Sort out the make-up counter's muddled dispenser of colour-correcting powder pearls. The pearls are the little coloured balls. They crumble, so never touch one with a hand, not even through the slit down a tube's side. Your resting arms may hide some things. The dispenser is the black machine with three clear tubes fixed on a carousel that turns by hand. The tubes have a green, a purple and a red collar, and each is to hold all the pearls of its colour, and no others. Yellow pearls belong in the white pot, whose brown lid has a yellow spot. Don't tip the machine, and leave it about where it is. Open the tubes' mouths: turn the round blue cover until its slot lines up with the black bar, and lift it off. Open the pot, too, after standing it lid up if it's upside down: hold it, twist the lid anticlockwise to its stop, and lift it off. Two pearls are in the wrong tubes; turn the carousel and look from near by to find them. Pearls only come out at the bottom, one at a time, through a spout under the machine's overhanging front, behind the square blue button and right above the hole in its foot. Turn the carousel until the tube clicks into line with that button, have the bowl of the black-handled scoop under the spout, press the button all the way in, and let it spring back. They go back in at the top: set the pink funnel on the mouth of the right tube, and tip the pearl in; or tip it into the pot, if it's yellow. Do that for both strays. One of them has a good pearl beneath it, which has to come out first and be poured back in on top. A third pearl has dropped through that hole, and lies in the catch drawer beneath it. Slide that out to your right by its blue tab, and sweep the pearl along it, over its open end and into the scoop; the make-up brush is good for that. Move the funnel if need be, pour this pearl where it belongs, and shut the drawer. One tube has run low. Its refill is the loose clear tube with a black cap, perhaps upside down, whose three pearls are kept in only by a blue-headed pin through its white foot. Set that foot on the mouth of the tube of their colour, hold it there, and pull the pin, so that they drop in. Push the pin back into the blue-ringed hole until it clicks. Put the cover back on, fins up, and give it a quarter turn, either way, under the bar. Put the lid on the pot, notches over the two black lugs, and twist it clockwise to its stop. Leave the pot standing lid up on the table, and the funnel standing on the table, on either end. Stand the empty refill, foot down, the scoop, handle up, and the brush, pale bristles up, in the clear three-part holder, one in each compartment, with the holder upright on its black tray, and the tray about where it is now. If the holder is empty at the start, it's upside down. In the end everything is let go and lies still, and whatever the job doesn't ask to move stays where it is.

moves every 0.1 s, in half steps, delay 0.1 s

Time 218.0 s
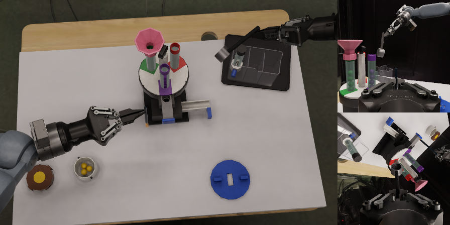C571 R550718373417553517452448429010e634666274 L491741335593510535536499407005e393692233

R540518508519478479492
R540520508517480479492
R538516508517478479492
R538518508517478479492e483470517
R540516508517480479492
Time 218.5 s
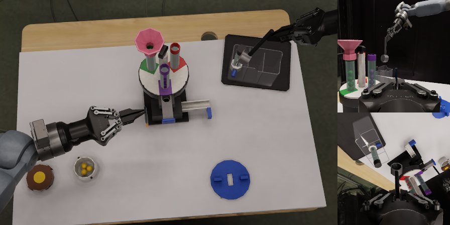C571 R559723374426567510462470413010e630660279 L491741335593510535536499407005e393692233

R542520506517478477492
R534516506517480481492
R520510505511488489492
R518508503509490490492
R518510501509488488492
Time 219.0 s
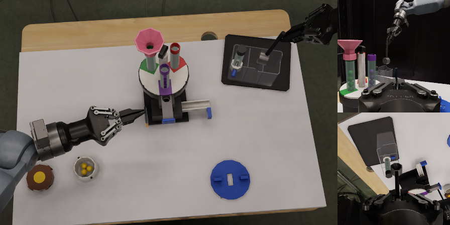C571 R567727376437577509474489404010e627655281 L491741335593510535536499407005e393692233

R516508501507490490492
R512506501506492492492
R512506501504494494492
R510504501504494494492e498484502
R512506501504494494492e498482502
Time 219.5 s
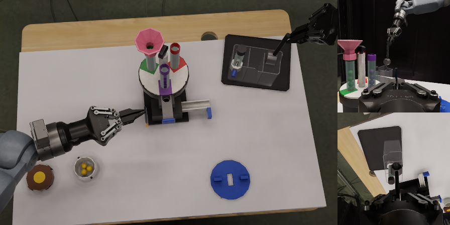C571 R571730376442581508481496402010e627654282 L491741335593510535536499407005e393692233

R510504503506494494492
R506504502504496496492
hold
hold
hold
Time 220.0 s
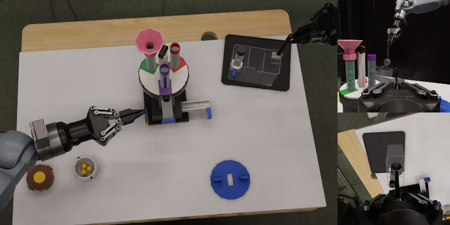C571 R573731377445583509484500401010e626652282 L491741335593510535536499407005e393692233

hold
R500508498
R500518498
R500534496500498500492
R500544496
R500556498
R500562498
R500562498
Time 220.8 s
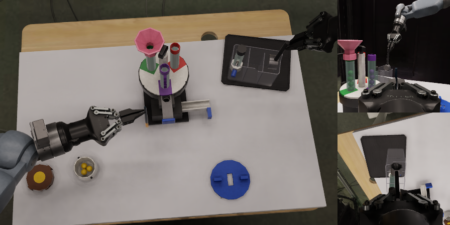C571 R573740376445583509486501401010e625656283 L491741335593510535536499407005e393692233

R500554500
R500542500
R500534500
R500528500
R500524498
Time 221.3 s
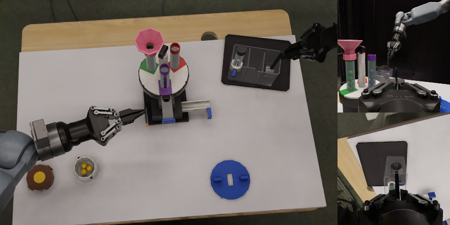C571 R573752376445583509486501401010e623661284 L491741335593510535536499407005e393692233

R500518500
R498516500
R498510500
R498510498
R498512500
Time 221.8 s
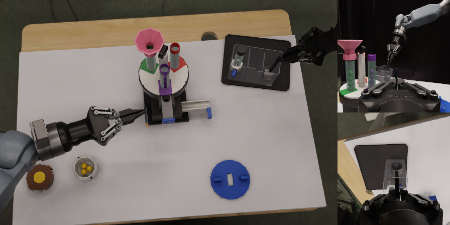C571 R573755376445583509485501401010e622663285 L491741335593510535536499407005e393692233

R498516500e492500506
R498512500
R502504500
hold
hold
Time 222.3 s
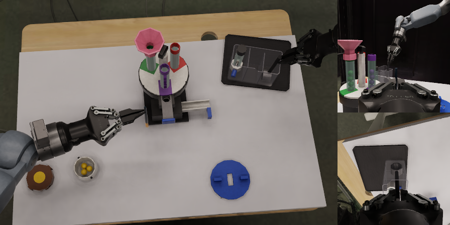C571 R573757376445583509485500401010e621663285 L491741335593510535536499407005e392691233

hold
R500502500500500500520 L504496500494496500496
R500502500500500500520 L508494498486492501496
R504492500500500500516 L514486493478488501496
R508480498500500500505 L519480491472484503496
R518458497 L525476487472484503496
R526444493 L527474487472486501496
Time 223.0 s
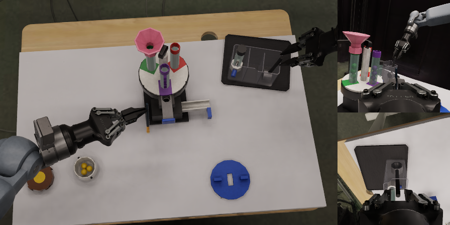C571 R574754376445583509485501401028e622662285 L493740336588519544547482414005e389687229

R521440489498502502493 L527474487470486500496
R513446483496504504493 L522472491472484503496
R486460463489508511495 L523474489474486503496
R463472446485512517500 L523476487474486503496e497498490
R468488458489506511500 L514482493484492501496e498502492
